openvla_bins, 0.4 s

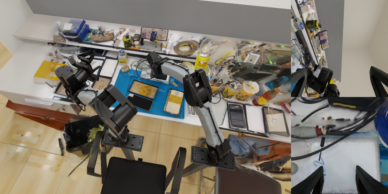R 93 -142 1035, 13 3 99, 97 20 -13, 51. L -241 -175 764, 45 -76 47, -1 -53 -85, 97. Camera 838, 0 -53 -85

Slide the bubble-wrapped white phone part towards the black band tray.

125 124 131 133 125 129 135 128 128 128 128 128 128 255
